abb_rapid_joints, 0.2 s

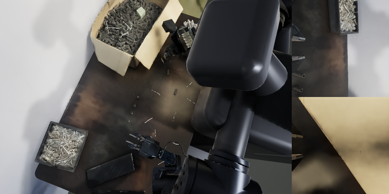R joints 34 -1 -20 -127 -95 63 -72, 216 -239 70, 25 10 -96, -64 -73 -24, 28. L joints 0 64 -84 -119 35 -27 65, 230 195 101, 89 -6 -46, -7 -100 1, 26. Camera 162 197 953, 9 -23 -97, -93 -36 0
T_ROB_R: MoveAbsJ [33.8,-1.0,-20.4,-127.4,-95.4,62.7,-72.2], vmax, fine, tool0;
T_ROB_R: g_MoveTo 27.8;
T_ROB_L: MoveAbsJ [0.4,63.7,-84.4,-118.7,35.1,-26.6,64.6], vmax, fine, tool0;
T_ROB_L: g_MoveTo 26.1;

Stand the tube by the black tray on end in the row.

T_ROB_R: MoveAbsJ [32.4,0.3,-19.2,-123.1,-102.0,57.5,-80.3], vmax, fine, tool0;
T_ROB_R: g_MoveTo 27.3;
T_ROB_L: MoveAbsJ [0.5,67.3,-84.4,-120.0,36.8,-28.3,62.8], vmax, fine, tool0;
T_ROB_L: g_MoveTo 26.8;
